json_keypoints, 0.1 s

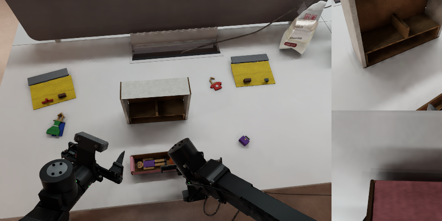R 390 -75 38, 52 3 -85, -4 100 1, 9. L 404 150 136, 80 -42 -43, -47 -88 -1, 87. Camera 155 7 756, 50 -3 -87, -8 -100 0
{"right": {"points": [327.6, -78.1, 140.6, 390.4, -89.3, 37.9, 389.3, -60.7, 38.1]}, "left": {"points": [308.2, 201.3, 187.5, 378.4, 103.1, 135.4, 429.3, 197.6, 136.5]}}

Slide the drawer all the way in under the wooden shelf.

{"right": {"points": [359.9, -74.4, 142.0, 426.3, -85.9, 42.2, 426.8, -65.9, 42.2]}, "left": {"points": [308.9, 173.0, 162.4, 394.8, 87.6, 111.4, 429.4, 189.1, 112.3]}}
